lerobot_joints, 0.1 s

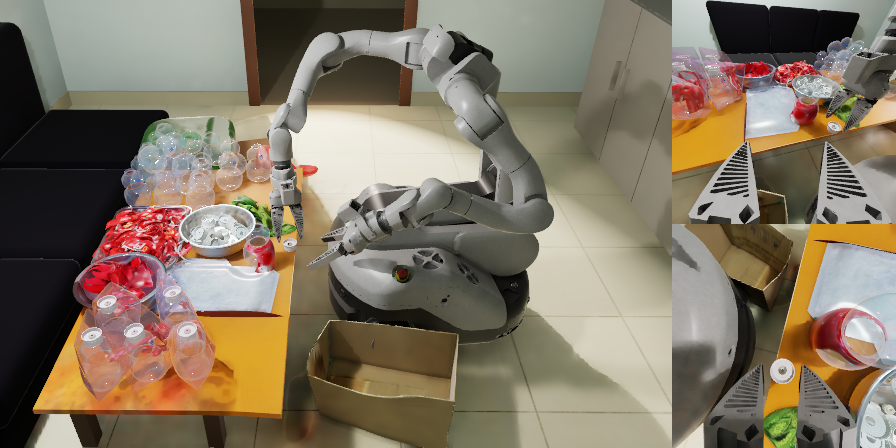R joints 43 -23 -121 -89 52 -38 37, 474 -14 343, -4 19 -98, 99 12 -2, 63. L joints 92 16 -21 -154 -12 60 -28, 396 218 445, 72 -32 -62, -37 -93 4, 118. Camera 482 1571 1470, -8 -82 -56, -99 10 0
{"right_j1.pos": 42.6, "right_j2.pos": -23.2, "right_j3.pos": -121.4, "right_j4.pos": -89.2, "right_j5.pos": 51.5, "right_j6.pos": -38.2, "right_j7.pos": 36.7, "right_grip.pos": 53, "left_j1.pos": 92.3, "left_j2.pos": 15.9, "left_j3.pos": -20.8, "left_j4.pos": -154.3, "left_j5.pos": -12.2, "left_j6.pos": 59.7, "left_j7.pos": -28.1, "left_grip.pos": 99}

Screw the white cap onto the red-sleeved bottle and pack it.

{"right_j1.pos": 41.1, "right_j2.pos": -30.9, "right_j3.pos": -122.7, "right_j4.pos": -88.1, "right_j5.pos": 46.5, "right_j6.pos": -22.0, "right_j7.pos": 40.8, "right_grip.pos": 58, "left_j1.pos": 79.6, "left_j2.pos": 29.3, "left_j3.pos": -18.8, "left_j4.pos": -138.1, "left_j5.pos": -15.0, "left_j6.pos": 50.7, "left_j7.pos": -40.8, "left_grip.pos": 94}
